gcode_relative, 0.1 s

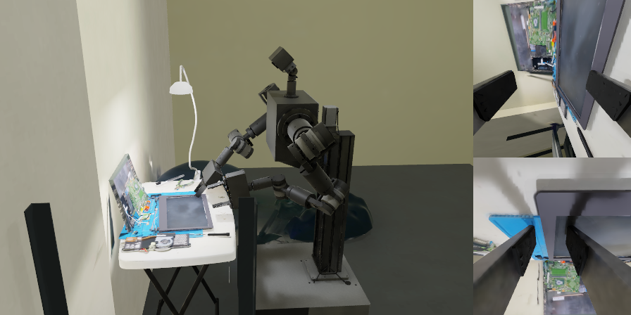R 491 -55 28, 60 6 -80, -9 100 1, 35. L 420 126 90, 97 8 -21, -21 -1 -98, 86. Base. Head 0 46. Camera 426 1773 871, -6 -94 -34, -100 7 0

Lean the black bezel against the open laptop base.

T1 G91 G1 X0.6 Y0.5 Z-0.1 A0.0 B0.0 C0.0 S35.0
T2 G91 G1 X0.0 Y-1.3 Z0.4
